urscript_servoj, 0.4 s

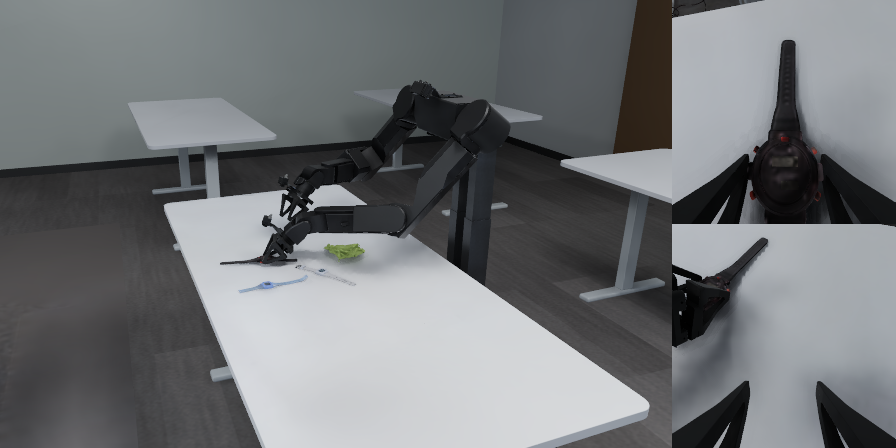R joints -18 41 33 -103 -43 -19 54, 462 -261 103, 64 16 -75, 24 -97 0, 52. L joints 38 12 -49 47 24 27 -33, 576 -111 22, 71 -21 -67, -29 -96 -1, 55. Camera 1017 1669 801, -34 -88 -34, -93 36 0
servoj([-0.3159, 0.7210, 0.5755, -1.8034, -0.7431, -0.3270, 0.9374]) # right
rq_move(124) # right
servoj([0.6568, 0.2138, -0.8512, 0.8156, 0.4237, 0.4785, -0.5763]) # left
rq_move(116) # left

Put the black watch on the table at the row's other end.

rq_move(120) # right
servoj([0.6555, 0.2204, -0.8513, 0.8060, 0.4268, 0.4819, -0.5763]) # left
rq_move(221) # left
